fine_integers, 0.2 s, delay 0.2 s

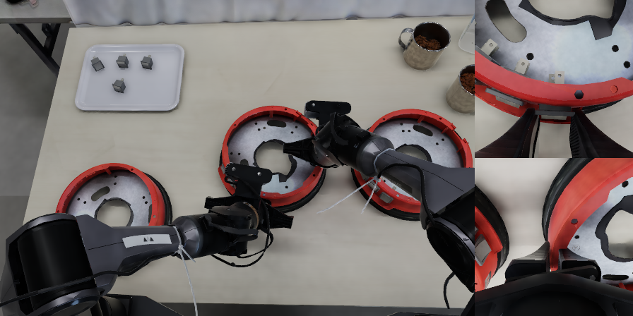R 338 -104 63, 27 -2 -96, 5 100 0, 8. L 226 32 64, 44 -11 -89, -21 -98 2, 24. Camera 0 1 853, 38 8 -92, 6 -100 -7
33840,-10425,6263,767,28668,-127,813,22608,3194,6362,29744,-3000,7027,2375

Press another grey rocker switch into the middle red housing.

33074,-10481,5370,609,28929,-382,0,22638,3207,6377,29740,-2984,7030,3877
